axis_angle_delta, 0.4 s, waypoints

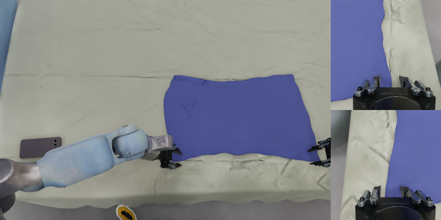R 383 -541 19, 1 34 -94, 100 -2 1, 43. L 391 -69 19, -1 -51 -86, -100 2 0, 42. Camera 169 -9 1122, 35 -1 -94, -3 -100 0

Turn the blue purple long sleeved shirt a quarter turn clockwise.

right position: -0.2 0.1 -0.3; rotation: 0.12 0.66 -0.74 0.5; gripper: 0.0
left position: -0.2 0.1 -0.5; rotation: 0.80 -0.52 -0.30 0.8; gripper: 0.0
